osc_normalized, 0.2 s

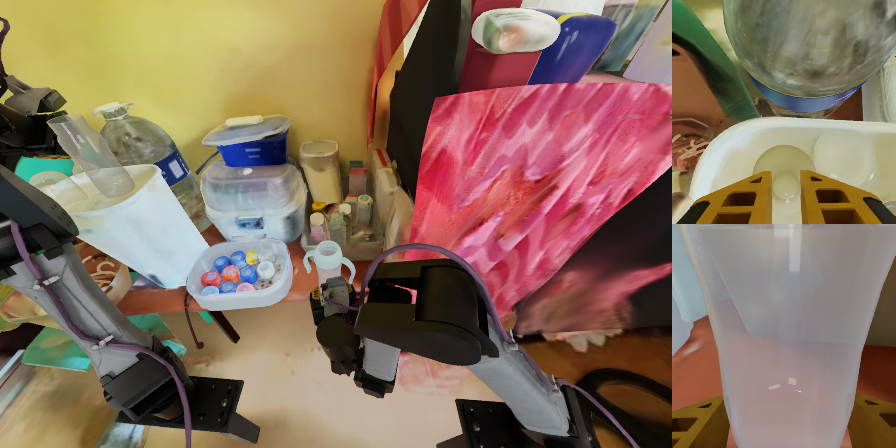R 249 48 26, 96 25 -11, 25 -97 1, 54. L 342 590 341, 60 8 -80, 15 -99 1, 10. Camera -80 -5 558, 73 8 -68, 8 -100 -3

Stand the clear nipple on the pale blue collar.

[0.000, 0.000, 0.000, 0.000, 0.000, 0.000, 0.02, -0.002, -0.007, -0.002, -0.008, 0.003, 0.001, 0.90]
